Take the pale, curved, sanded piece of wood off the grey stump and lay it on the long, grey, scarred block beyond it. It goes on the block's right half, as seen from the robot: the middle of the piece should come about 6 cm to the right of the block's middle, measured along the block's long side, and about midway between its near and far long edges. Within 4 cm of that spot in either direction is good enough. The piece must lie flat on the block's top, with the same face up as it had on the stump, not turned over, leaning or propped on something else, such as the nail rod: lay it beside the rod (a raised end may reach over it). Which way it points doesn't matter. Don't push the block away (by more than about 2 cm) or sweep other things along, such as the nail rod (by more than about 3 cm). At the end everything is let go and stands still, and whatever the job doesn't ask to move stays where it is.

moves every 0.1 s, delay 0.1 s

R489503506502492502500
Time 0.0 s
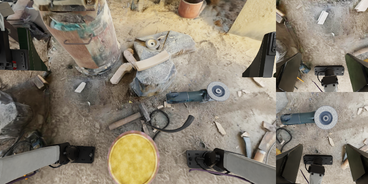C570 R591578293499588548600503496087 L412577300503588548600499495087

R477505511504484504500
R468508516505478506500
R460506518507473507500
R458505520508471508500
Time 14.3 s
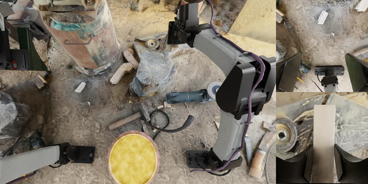C570 R549628377496564577600503502039 L412577300503588548600499495087

R521489529512511498490
R521489527511511498490
R521490528511511498490
R521490527511511498490
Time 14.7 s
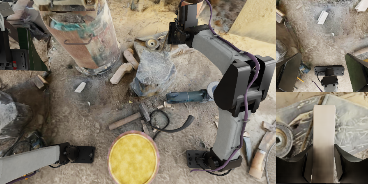C570 R551630379499563577600503499039 L412577300503588548600499495087

R520489525511510498490
R519486523511509497490
R517484523511508497490
R517484522511508497490
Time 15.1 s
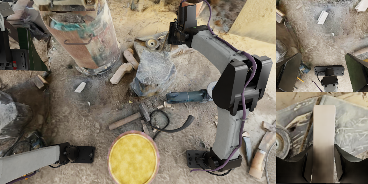C570 R552631380501563578600503496039 L412577300503588548600499495087

R516484522511507498490
R516485521510507498490
R516485521510507498490
R516485521510507498490
R516485521510507498490
R516486521510507498490
R516485521510507498490
R515487518509507498490
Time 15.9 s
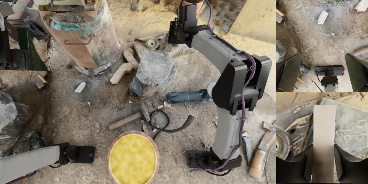C570 R552630381502562579600503495039 L412577300503588548600499495087

R512488516508506498490
R511489515508505498490
R510489515508505498490
R510489515508505498490
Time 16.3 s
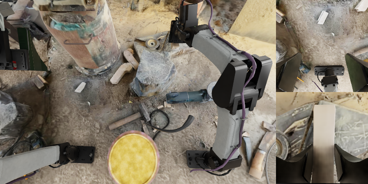C570 R553630382503561579600503494039 L412577300503588548600499495087

R510490514507505498490
R510490514507505498490
R510490514507505498490
R510490513507505498490
R510490513507505498490
R510490513507505498490
R510490513507505498490
R510490513507505498490
R509491512506504499490
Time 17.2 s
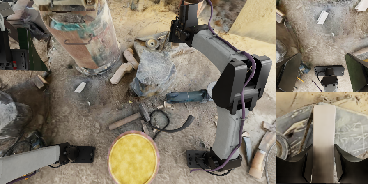C570 R554629383505560580600502493039 L412577300503588548600499495087

R506493509505503499490
R504495506503501499490
R502497503
R501498502
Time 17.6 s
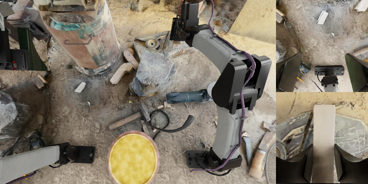C570 R556627385507556582600502490039 L412577300503588548600499495087

R501499502
R501499502
R503501503
R504503504500501500490
R505504505
R506505505
R506506504
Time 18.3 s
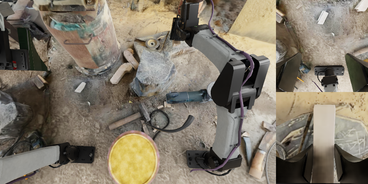C570 R556628386508556582599502490039 L412577300503588548600499495087

R505506504
R505505504
R504505505
R504503505500500500490
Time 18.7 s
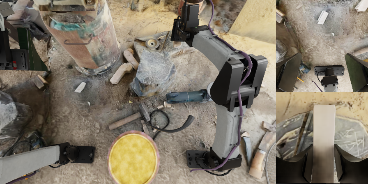C570 R558631387509557582599501488039 L412577300503588548600499495087

R503504505
R503505505
R503506503
R503507503
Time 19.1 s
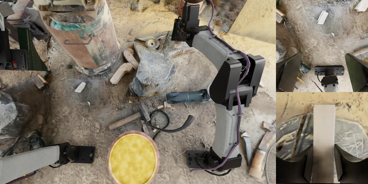C570 R560632388509557582599502487039 L412577300503588548600499495087

R502508502
R501506503
R500507502
R499510501
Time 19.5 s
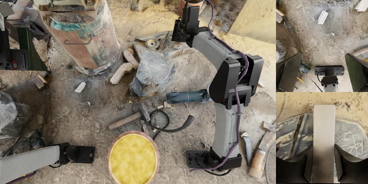C570 R561633389510557582599502487039 L412577300503588548600499495087

R499511500
R499514499
R499518498
R499520496497499500490
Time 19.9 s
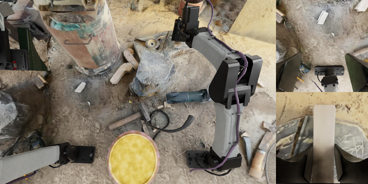C570 R561633390510555583599502487039 L412577300503588548600499495087

R500522495497499500490
R500524494496499499490
R500523494497499499490
R500522495497499500490
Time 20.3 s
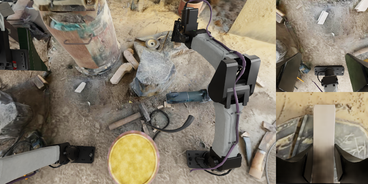C570 R561635390510555583599502487039 L412577300503588548600499495087

R500500500500500500490
R500500500
hold
hold
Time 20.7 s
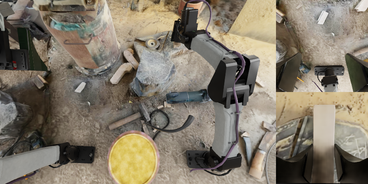C570 R560635391510553584599503487039 L412577300503588548600499495087

R500504498
R500505497499500500520
R500505497499500500520
R500505497499500500517
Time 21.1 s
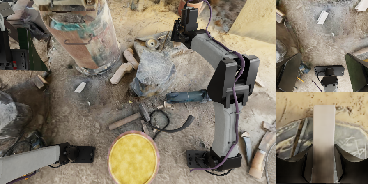C570 R560635391510553584599503487048 L412577300503588548600499495087

R501505497
R500505496
R501505496
R501505496
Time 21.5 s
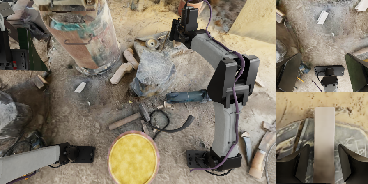C570 R560634391510552585599503487058 L412577300503588548600499495087

R500491489
R499477483
R498463477
R497445473
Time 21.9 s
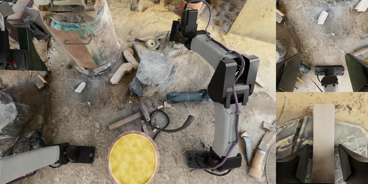C570 R561636390510554584599503486058 L412577300503588548600499495087

R497434472
R497431471
R496451475
R495473479497499499500
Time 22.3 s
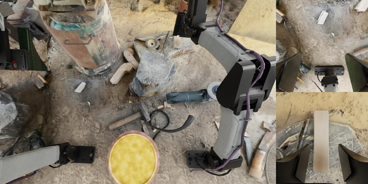C570 R562619386511551585599503485058 L412577300503588548600499495087

R495490483496499499500
R495497485495499499500
R495494487497499500500
R495493488
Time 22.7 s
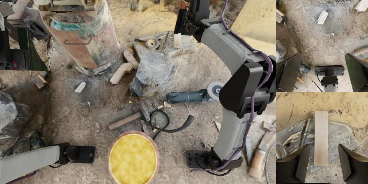C570 R562616384511552585599503485058 L412577300503588548600499495087

R495492489
R495492489
R495492489
R495492489
R495492489
R496491490
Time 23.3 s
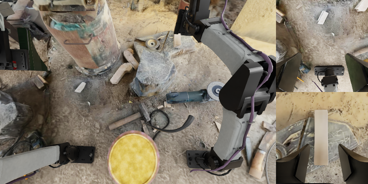C570 R561617383511553584599503485058 L412577300503588548600499495087

R497490492
R499489496
R500493497
R500495498
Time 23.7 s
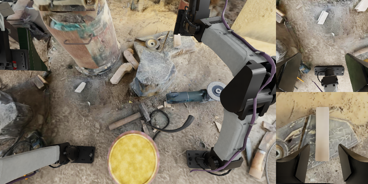C570 R560616382511554584599503486058 L412577300503588548600499495087

R500496498
R500494499
R500494499
R500494499
R500494499
R500494499
R500494499
R500494499
R500494499
R500494499
R500495499
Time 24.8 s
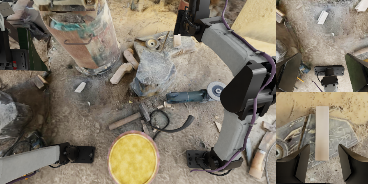C570 R560616381511554583599503486058 L412577300503588548600499495087

R500497499
hold
R499502500
R499503500
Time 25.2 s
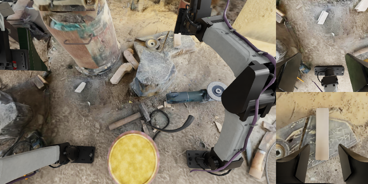C570 R560614381511553584599503486058 L412577300503588548600499495087

R500503500
R499503500
R499503500
R500503500
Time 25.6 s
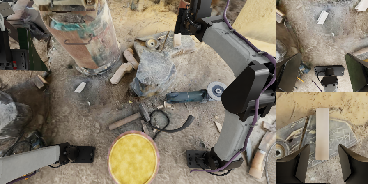C570 R560614381511553584599503486058 L412577300503588548600499495087

done
